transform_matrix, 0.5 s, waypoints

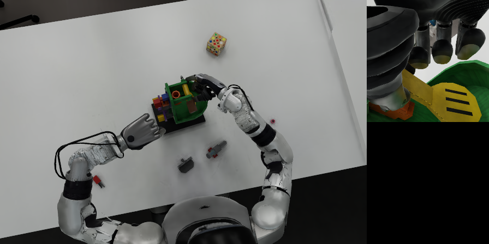R 386 -17 188, -12 82 -55, -99 -15 -1, 25, tips -8 -80 132, -9 -118 132, 2 -77 89, 16 -82 84, 33 -86 75. L 285 99 198, 26 -26 -93, 22 -92 32, 25, tips -5 77 133, -7 115 132, 3 80 84, 18 83 80, 32 84 73. Camera 136 38 864, 24 -4 -97, -17 -99 0
right matrix: 0.088 -0.989 -0.123 0.386 -0.546 -0.151 0.824 -0.017 -0.833 -0.006 -0.553 0.188; gripper: 0.025; thumb: -0.008 -0.080 0.132; index: -0.009 -0.118 0.132; middle: 0.002 -0.077 0.089; ring: 0.016 -0.082 0.084; little: 0.033 -0.086 0.075
left matrix: 0.940 0.219 0.263 0.285 0.288 -0.922 -0.260 0.099 0.185 0.320 -0.929 0.198; gripper: 0.025; thumb: -0.005 0.077 0.133; index: -0.007 0.115 0.132; middle: 0.003 0.080 0.084; ring: 0.018 0.083 0.080; little: 0.032 0.084 0.073

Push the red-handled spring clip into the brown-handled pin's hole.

right gripper: 0.029
left matrix: 0.737 0.388 0.553 0.198 0.376 -0.916 0.142 0.255 0.562 0.104 -0.821 0.106; gripper: 0.030
